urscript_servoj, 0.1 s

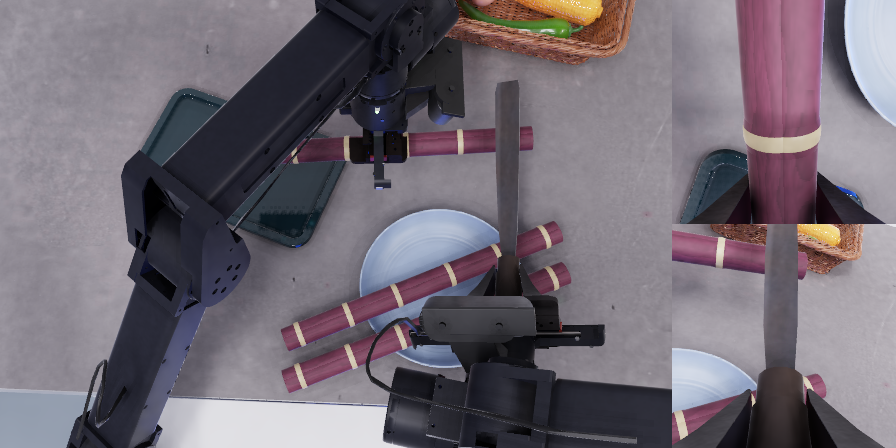R joints 80 83 55 -62 65 73, 195 -100 174, 88 -16 -45, -3 -96 28, 26. L joints -38 134 133 -88 -1 51, 365 35 122, -1 1 -100, -100 -4 1, 28. Camera -13 11 852, 36 9 -93, 5 -100 -7
servoj([1.3924, 1.4486, 0.9520, -1.0767, 1.1295, 1.2719]) # right
rq_move(181) # right
servoj([-0.6693, 2.3474, 2.3168, -1.5369, -0.0172, 0.8867]) # left
rq_move(174) # left

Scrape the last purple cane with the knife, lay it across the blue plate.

servoj([1.4228, 1.5626, 1.0418, -1.0281, 1.1221, 1.2666]) # right
rq_move(255) # right
rq_move(255) # left
